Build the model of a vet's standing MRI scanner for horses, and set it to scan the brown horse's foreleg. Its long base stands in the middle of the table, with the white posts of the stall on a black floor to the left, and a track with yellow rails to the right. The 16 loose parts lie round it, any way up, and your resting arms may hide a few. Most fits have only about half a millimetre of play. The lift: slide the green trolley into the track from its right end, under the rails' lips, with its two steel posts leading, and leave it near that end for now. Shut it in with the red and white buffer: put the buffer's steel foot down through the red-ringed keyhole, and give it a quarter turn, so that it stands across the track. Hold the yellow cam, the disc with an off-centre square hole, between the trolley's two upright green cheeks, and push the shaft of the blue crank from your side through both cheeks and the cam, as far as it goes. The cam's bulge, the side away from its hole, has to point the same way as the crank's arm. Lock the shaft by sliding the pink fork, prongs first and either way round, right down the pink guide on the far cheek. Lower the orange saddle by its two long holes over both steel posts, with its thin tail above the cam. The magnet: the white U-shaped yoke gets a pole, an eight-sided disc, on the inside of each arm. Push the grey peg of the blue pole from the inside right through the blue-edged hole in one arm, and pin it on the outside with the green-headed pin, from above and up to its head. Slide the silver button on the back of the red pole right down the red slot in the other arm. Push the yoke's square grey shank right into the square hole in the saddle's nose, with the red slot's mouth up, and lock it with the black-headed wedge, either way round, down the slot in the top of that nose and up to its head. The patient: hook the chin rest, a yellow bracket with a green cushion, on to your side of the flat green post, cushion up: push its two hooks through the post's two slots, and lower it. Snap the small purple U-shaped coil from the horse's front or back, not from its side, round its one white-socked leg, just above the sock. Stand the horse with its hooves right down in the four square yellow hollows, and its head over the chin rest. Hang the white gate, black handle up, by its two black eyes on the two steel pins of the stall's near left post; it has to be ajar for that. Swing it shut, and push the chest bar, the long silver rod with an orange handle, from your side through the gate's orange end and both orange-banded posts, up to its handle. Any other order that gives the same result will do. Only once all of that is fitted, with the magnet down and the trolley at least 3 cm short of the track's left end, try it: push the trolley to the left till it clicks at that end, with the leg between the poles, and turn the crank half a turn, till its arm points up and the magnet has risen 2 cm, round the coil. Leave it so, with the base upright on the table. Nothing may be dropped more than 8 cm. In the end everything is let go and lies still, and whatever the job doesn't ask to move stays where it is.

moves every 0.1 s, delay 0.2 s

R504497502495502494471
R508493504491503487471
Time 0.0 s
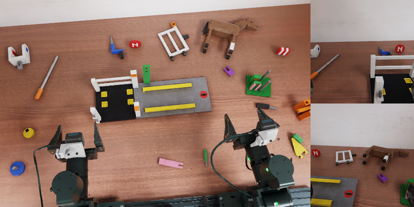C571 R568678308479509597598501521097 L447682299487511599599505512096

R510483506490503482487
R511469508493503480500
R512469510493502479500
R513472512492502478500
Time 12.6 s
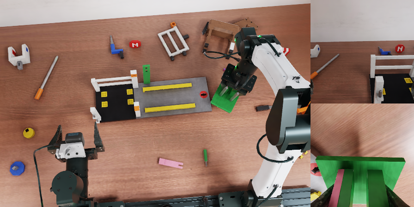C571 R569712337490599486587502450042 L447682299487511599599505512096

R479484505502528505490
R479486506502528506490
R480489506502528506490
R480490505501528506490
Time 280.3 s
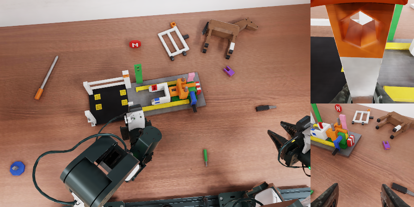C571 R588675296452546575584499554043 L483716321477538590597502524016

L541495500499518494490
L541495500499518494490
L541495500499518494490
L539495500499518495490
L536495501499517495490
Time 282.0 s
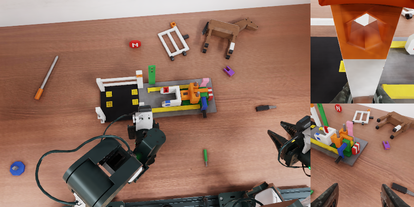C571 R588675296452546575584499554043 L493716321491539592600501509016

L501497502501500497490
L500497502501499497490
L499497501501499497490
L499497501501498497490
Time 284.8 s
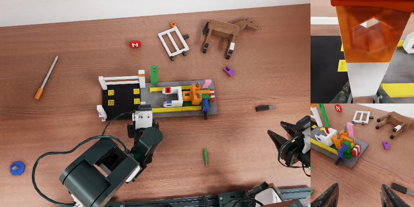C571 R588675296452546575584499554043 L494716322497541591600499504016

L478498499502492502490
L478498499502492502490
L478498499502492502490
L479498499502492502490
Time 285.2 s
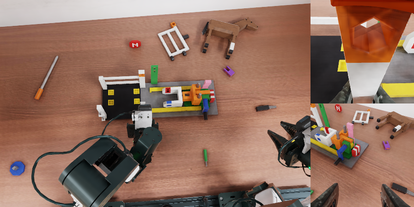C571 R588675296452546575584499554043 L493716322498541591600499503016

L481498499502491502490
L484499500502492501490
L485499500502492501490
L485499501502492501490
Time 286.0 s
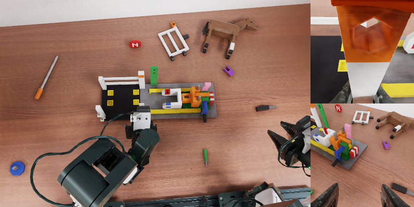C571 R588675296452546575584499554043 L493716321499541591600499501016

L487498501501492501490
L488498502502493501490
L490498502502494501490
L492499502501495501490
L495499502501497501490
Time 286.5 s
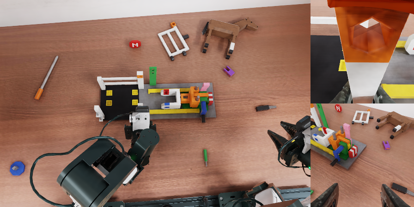C571 R588675296452546575584499554043 L491716320496541591600499504016

L496499502
L496499502
L496499502
L497499502
L497499502
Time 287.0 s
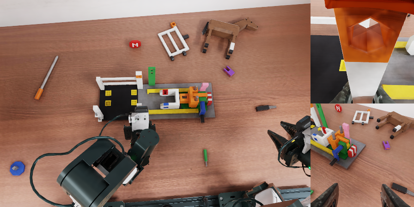C571 R588675296452546575584499554043 L491716320495541591600500505016

L498499502
L499499502
L499499502
hold
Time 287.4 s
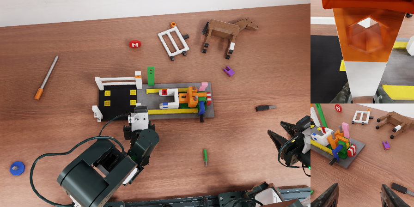C571 R588675296452546575584499554043 L490716320494540591600500507016

hold
hold
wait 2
L502499501
L502499501
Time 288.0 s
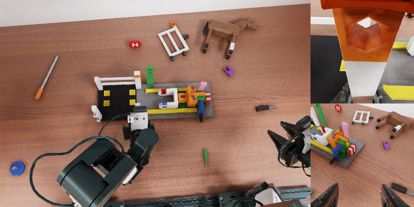C571 R588675296452546575584499554043 L489716321493540591600500507016

L502499501
L501499501500499500490
L501499501
L500499502500497500490
L499499502500496500490
L499499503501496500490
L499499502501496500490
L500499502500497500490
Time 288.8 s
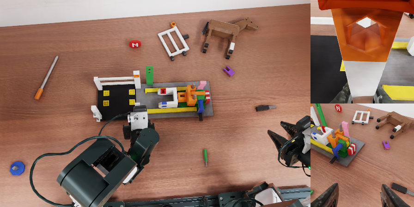C571 R588675296452546575584499554043 L489716321491540591600501509016

hold
L502500501
L502501501
L502501500500499499529
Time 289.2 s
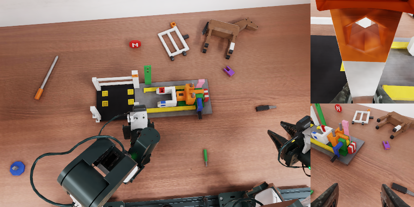C571 R588675296452546575584499554043 L488716321489540591599501512016

L502501500500500500529
L503508497497503503521
L509540481484514513500
L515549479480520516500
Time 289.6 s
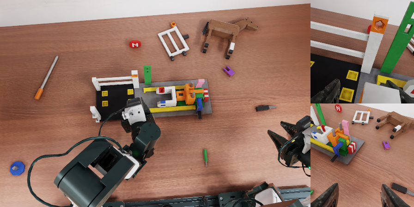C571 R588675296452546575584499554043 L485704327478525594595484527044

L518548480480521515500
L517543483482520513500
L516532488486518510500
L516520493490515505500
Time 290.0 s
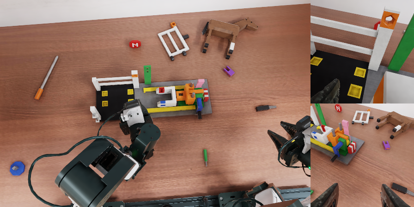C571 R588675296452546575584499554043 L484709325476529593596491527044

L516512497493512502500
L515508498495511500500
L515505500497509498500
L514503501498508497500
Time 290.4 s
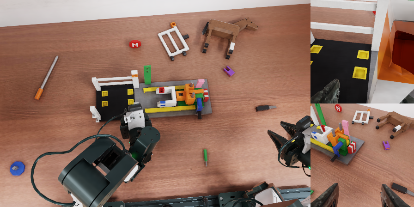C571 R588675296452546575584499554043 L484714322480536591598501521045

L512501502499506497500
L509499502500504497500
L506498502500502498500
L504498502
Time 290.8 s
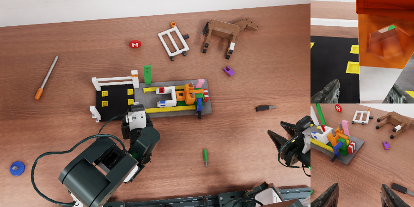C571 R588675296452546575584499554043 L486716322485539591599501516045

L503497502
L502497502
L502497502
L501497502
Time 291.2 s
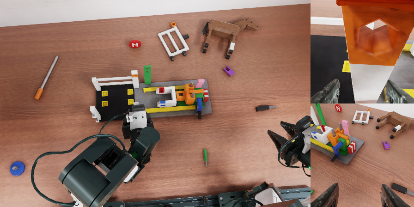C571 R588675296452546575584499554043 L487716322487539591599500514045

L501497502
L500498501
L500498501
hold
hold
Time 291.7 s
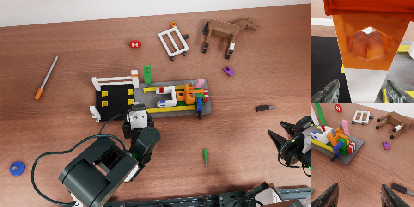C571 R588675296452546575584499554043 L488716322487539591599500514045

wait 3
L502496490500501500500
L506494481
L505490474
L498491471
L501492477495503503500
L507493484491508506500
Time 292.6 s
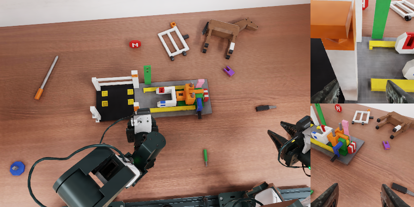C571 R588675296452546575584499554043 L492713317490539591599500511045

L514489487490512506500
L523486489489516505500
L524483488488518505500
L523483486487519506500
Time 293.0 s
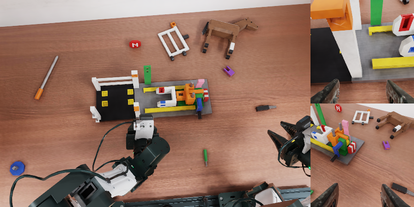C571 R588675296452546575584499554043 L493712310492550586599511503045

L520485487487519506500
L519486490487519507500
L519489493487520507500
L520490496487521507500
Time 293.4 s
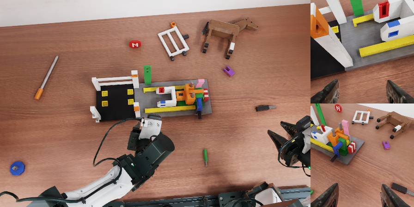C571 R588675296452546575584499554043 L497707305499563578597519486045

L521493500487522507500
L520495504487522507500
L521499509486523507500
L521506512485524507500
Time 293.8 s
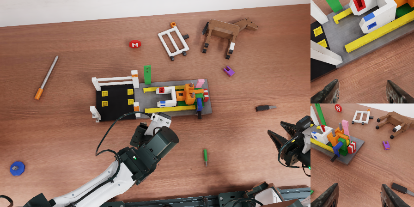C571 R588675296452546575584499554043 L502704304507574567591523465045

L522510518486525506500
L523512521486526505500
L523516526487528503500
L523518530488529501500
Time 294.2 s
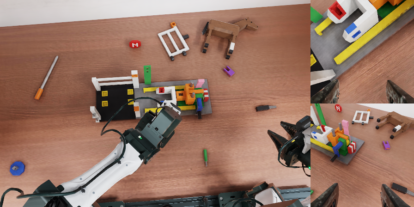C571 R588675296452546575584499554043 L507704309513584553581522445045

L520521530489528499500
L517522528490527497500
L514519523492524496500
L511516519494521495500
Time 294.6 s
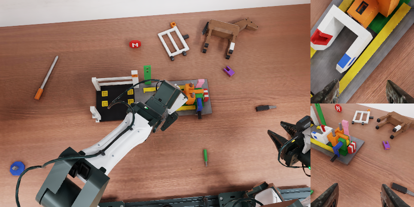C571 R588675296452546575584499554043 L513709320521590539566517427045

L509515516495519495500
L507515515495516495500
L505513511496513496500
L504512509497512495500
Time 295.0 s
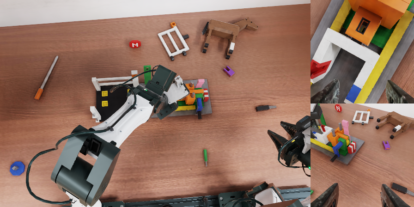C571 R588675296452546575584499554043 L515713328530591530553510416045

L503511508497510495500
L502511508497509496500
L502510505497507497500
L501509505498506497460
